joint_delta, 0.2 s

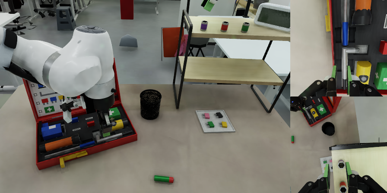R joints 5 15 7 -64 18 83 -70, 595 -192 422, 1 37 -93, 100 -4 0, 38. L joints -20 -7 -16 -140 -1 134 -144, 385 130 74, 0 0 -100, 93 36 0, 19. Camera -83 26 582, 79 -4 -61, -2 -100 3

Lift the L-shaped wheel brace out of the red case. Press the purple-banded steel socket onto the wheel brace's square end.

R499502498501492499500499 L502516500517509497495501
